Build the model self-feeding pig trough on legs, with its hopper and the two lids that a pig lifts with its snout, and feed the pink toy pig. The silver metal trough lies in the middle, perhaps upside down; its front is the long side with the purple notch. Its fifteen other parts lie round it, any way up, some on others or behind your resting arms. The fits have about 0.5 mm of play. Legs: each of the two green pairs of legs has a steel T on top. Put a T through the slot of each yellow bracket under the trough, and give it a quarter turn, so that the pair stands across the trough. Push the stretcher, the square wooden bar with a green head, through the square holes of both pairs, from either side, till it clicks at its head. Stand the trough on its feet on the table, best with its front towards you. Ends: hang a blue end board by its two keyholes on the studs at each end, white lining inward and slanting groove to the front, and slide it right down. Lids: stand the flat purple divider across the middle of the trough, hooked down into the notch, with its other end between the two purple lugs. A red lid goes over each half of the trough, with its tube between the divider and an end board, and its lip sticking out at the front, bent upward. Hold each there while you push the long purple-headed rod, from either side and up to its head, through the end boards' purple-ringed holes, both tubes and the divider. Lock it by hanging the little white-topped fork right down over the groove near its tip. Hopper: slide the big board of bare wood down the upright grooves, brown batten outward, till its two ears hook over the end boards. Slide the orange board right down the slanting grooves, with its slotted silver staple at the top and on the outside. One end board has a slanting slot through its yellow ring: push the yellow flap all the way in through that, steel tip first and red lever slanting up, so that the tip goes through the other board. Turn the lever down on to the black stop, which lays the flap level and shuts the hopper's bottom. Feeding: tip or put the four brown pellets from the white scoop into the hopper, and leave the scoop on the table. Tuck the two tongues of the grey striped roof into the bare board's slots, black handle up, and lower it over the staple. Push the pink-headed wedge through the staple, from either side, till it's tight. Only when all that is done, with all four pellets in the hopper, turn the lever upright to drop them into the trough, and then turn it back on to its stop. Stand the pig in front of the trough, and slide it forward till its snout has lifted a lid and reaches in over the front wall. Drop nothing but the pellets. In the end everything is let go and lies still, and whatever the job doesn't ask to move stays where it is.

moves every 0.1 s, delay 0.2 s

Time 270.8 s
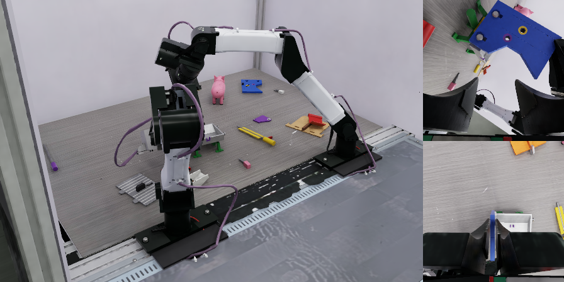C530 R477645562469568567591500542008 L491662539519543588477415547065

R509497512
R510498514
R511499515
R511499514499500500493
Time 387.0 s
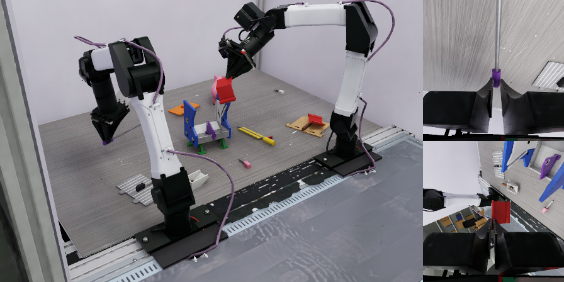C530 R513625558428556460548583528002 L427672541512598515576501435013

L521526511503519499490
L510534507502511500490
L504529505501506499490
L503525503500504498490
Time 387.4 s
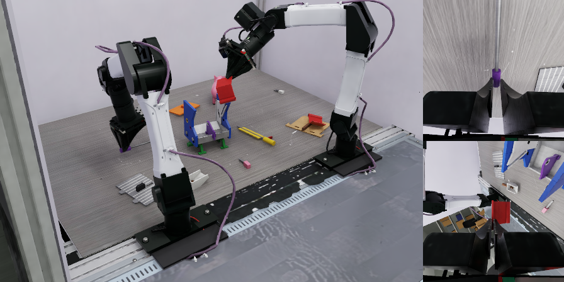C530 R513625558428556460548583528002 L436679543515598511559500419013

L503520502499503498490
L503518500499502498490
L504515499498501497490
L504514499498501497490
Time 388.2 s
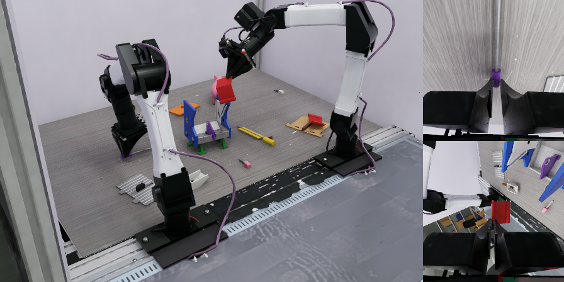C530 R513625558428556460548583528002 L436684543515598512558501418014

L504509499498501498490
L504507500
L502503500
L501502500
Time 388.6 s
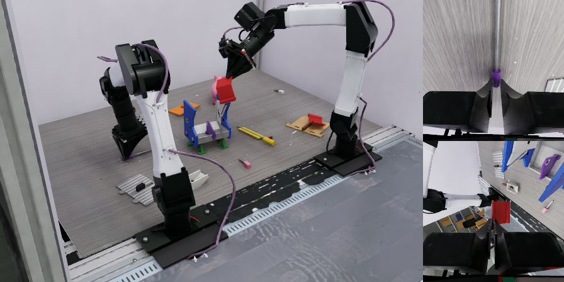C530 R513625558428556460548583528002 L436686543516598511557500418014

L501502500
L501502500500501499532
L501502500500501499532
L501502500500501499529
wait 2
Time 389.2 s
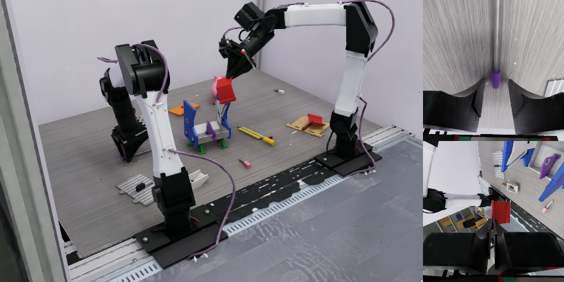C530 R513626558428556460549583528002 L436687543516598511557499418044

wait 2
L496490500501499500500
L490479500502498501500
L492473498502498499500
L495466497
L495459495502497498500
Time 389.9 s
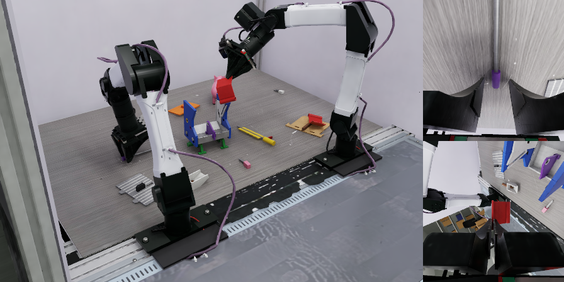C530 R513626558428556460549583528002 L436686543517598510556499417044

L495453494502496499500
L495452492502480498500
L496456490501464498500
L499463485498452495500
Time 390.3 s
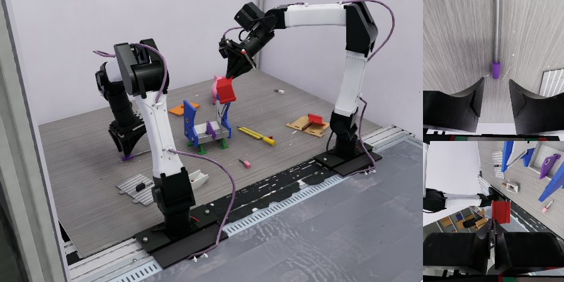C530 R513626558428556460549583528002 L434679543519598511559498419044

L501467484497447494500
L502469486496444493500
L503469487497441493500
L504468490497439492500
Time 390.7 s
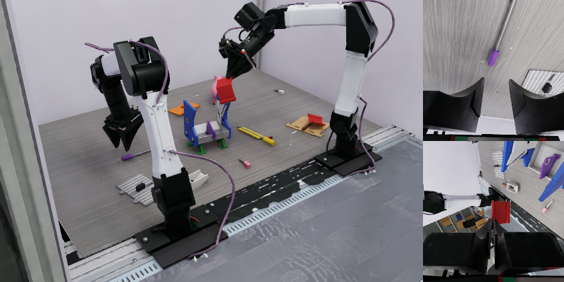C530 R513626558428556460549583528002 L434674538518597514586491451044

L504468492497437492500
L505471494496436491500
L505472497495435491500
L504478500494434490500
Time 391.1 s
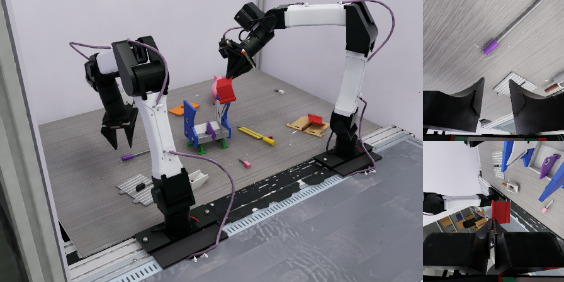C530 R513626558428556460549583528002 L435671534517597516598482503044

L502482502492434489500
L499483505492434490500
L497484507492434490500
L494487510492434490496
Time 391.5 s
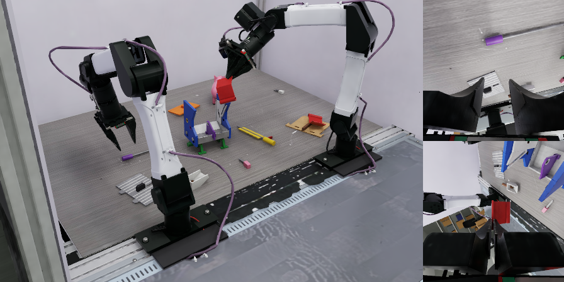C530 R513626558428556460549583528002 L437670532517597517578476558044

L492489511491434489500
L486493514492434489500
L481496517492435490500
L480500517492439491500
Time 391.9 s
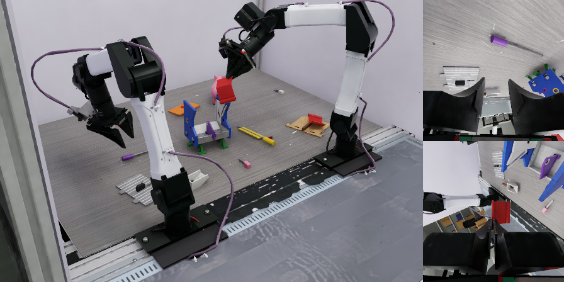C530 R513626558428556460549583528002 L437669534517597518530477593041

L478501516492442492500
L478501514493449493500
L477501512494453494500
L481507506493461495500
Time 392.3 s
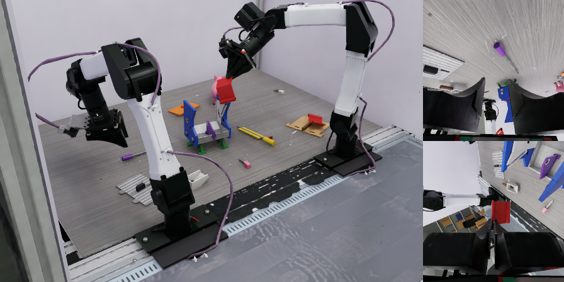C530 R513626558428556460549583528002 L435671536518597517477488597041

L486514501492466495500
L496518501494478496500
L505522502495488497500
L505516502496494499500
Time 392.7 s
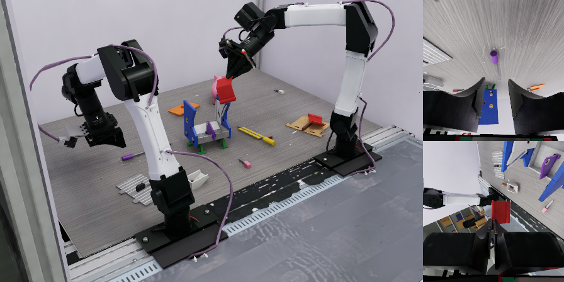C530 R513626558428556460549583528002 L433674538519597516449496586041

L501508502498496501500
L499501502499497502500
L498499500499497502500
L498499499499497501500
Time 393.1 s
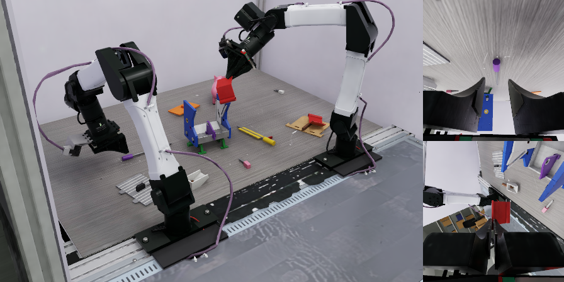C530 R513626558428556460549583528002 L434679538520597515446499584041

L499499499499497501500
L499499499
L499498499
L498497499
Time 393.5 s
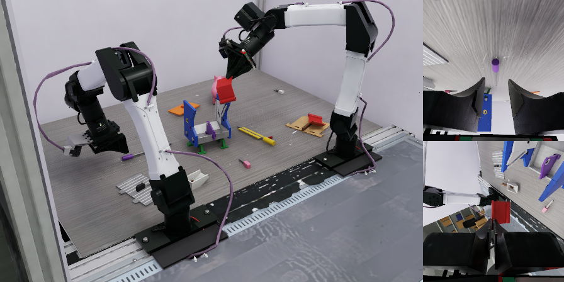C530 R513626558428556460549583528002 L435679538520597515444499583041

L498497499
L499497499
L499497500
L499497500
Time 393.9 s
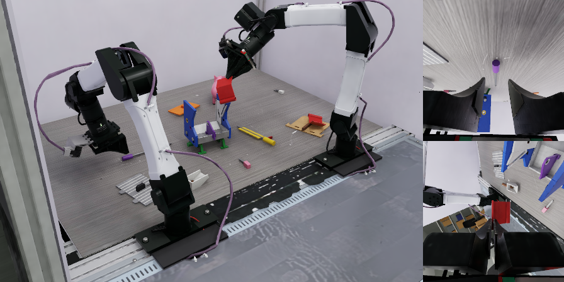C530 R513626558428556460549583528002 L434679538520597514443500582041

L500497500
L500497500
L500497500
hold
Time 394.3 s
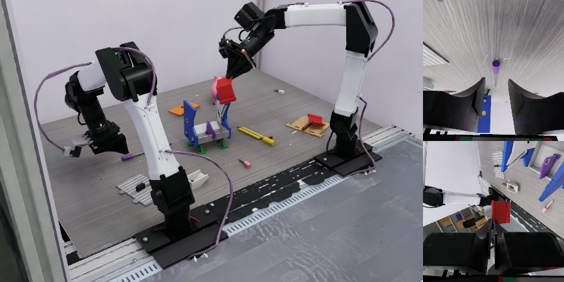C530 R513626558428556460549583528002 L434679538519597514443499582041

hold
hold
hold
L501508499499503502500
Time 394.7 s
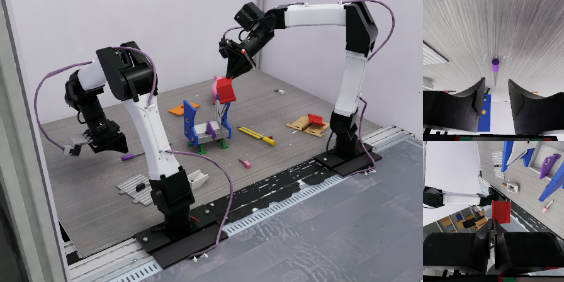C530 R513626558428556460549583528002 L434678538519597514443499582041

L501514498499506503500
L501517498499507503500
L500517501499505503500
L499516503500502502500
L500517503
L500516503499500500500
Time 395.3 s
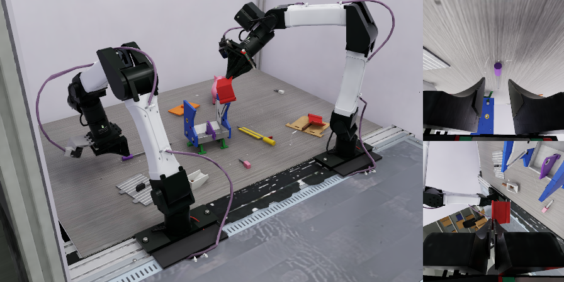C530 R513626558428556460549583528002 L435681538517598513446498584041

L501515503499499499500
L502516503499499498500
L504518502499499496500
L504517501498500496500
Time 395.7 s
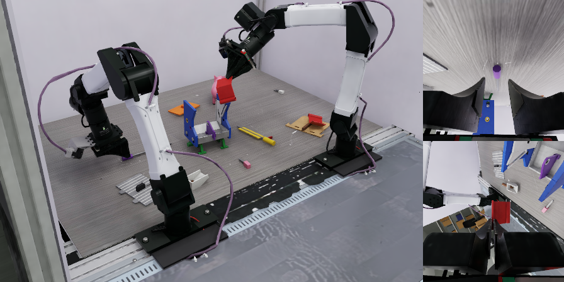C530 R513626558428556460549583528002 L435683539516598514447496585041

L503516500498500497500
L503514500498500497500
L502513501
L502512501
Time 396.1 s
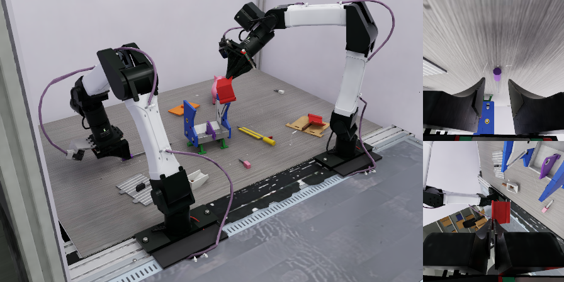C530 R513626558428556460549583528002 L436684538516598514447497585041

L502512501
L502511501
L501506501
L500501502
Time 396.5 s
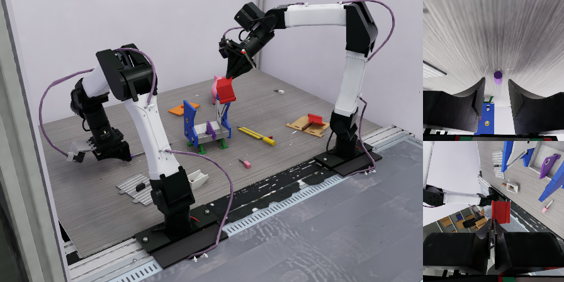C530 R513626558428556460549583528002 L436687538518598512447500585041

L500498502
L500498501
hold
hold
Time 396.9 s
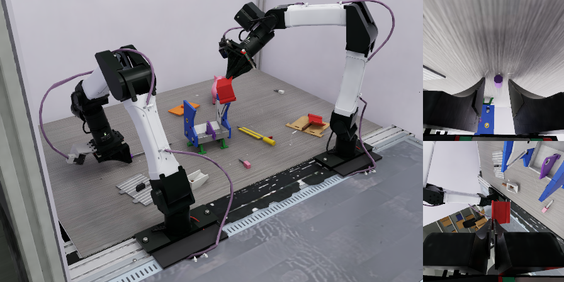C530 R513626558428556460549583528002 L436687538519598512447500585041

hold
L499499500501499500460
L499499500501499500460
L499499500500499500472
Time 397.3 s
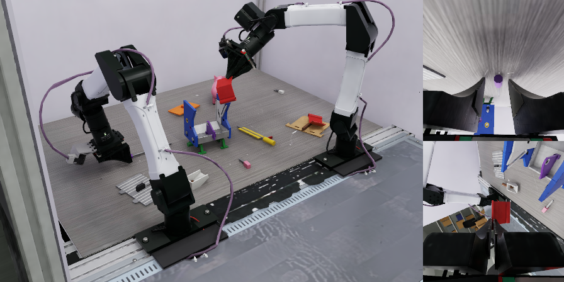C530 R513626558428556460549583528002 L436687538519597512447500585028

L500499499500500500487
L500499499500500500487
L500499499500500500487
hold
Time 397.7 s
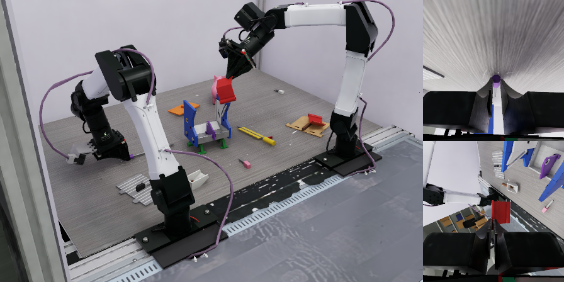C530 R513626558428556460549583528002 L436687539519597512447499584014

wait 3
R500499495520494503498 L501479499
R499499489540487507498 L502459499
R498511483554481510498 L502448499
R496520481559477513498 L499441502502501501490
R495527489559477514498 L511452490502506500490
R493534498559479514498 L525467475499511496490
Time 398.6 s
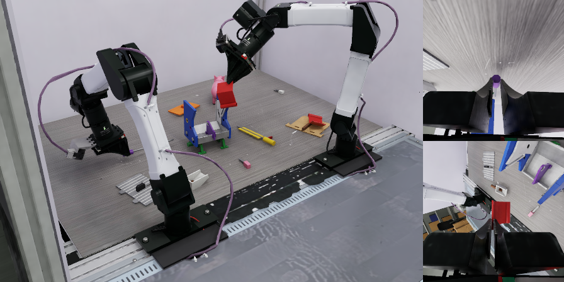C530 R513627550429564470536569563002 L436678539518597513447499584014

R489530503559479515498 L529479473498512496490
R487522504559479517498 L527484477498511496490
R485513505558479519498 L520491493500507498490
R484508505558480520498 L516496505501504500490
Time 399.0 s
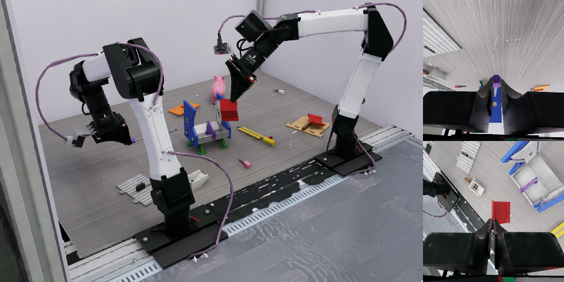C530 R515639544430570486511530595002 L441670534520597511452500588014

R484504506556482519498 L513498507
R484501506555484519498 L508497505
R484497506553486519498 L503497503
R485494505552488519498 L501497502
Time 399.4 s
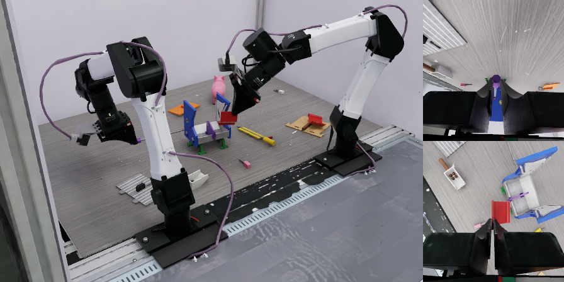C530 R516646540423564501486480597002 L444670534522597510456500590014

R485496503549490518498 L501497502
R485498501546492516498 L500496502
R480502497540493516498 L500496502
R476507494536493515498 L500496502
